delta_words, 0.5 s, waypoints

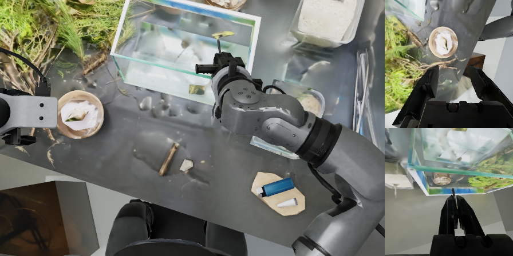R 81 659 225, -9 71 70, -100 -8 -5, 5. L -245 691 113, 23 97 4, 1 4 -100, 55. Camera 850, 5 99 15, 100 -5 0

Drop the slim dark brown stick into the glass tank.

R near 1 tipaway 0 open 50 L right 0 tipaway 0 open 1
